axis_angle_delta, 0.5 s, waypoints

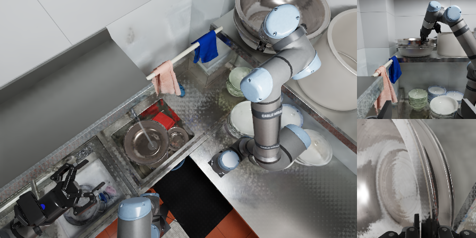R 297 -618 756, 25 -63 -74, -29 68 -67, 18. L 288 185 744, 5 -99 -10, -100 -5 -1, 88. Camera 97 14 1311, 26 -22 -94, -64 -76 0

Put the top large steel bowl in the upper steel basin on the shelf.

right position: -0.8 2.0 2.9; rotation: 0.26 -0.72 0.65 5.9; gripper: 4.8
left position: 0.0 0.0 0.0; rotation: -0.54 -0.81 -0.22 0.1
